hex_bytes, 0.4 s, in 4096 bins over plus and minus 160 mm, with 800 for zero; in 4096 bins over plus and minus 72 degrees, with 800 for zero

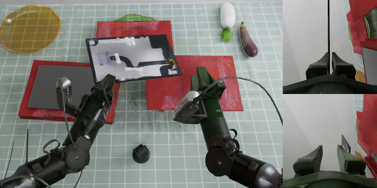R 132 557 330, -15 3 99, -27 96 -7, 32. L -92 563 321, 30 16 94, -23 97 -9, 6. Camera 813, -2 89 45, 100 2 0

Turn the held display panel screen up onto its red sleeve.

81180380E7FF7FD804B0CB496739D280C7F481CFFF
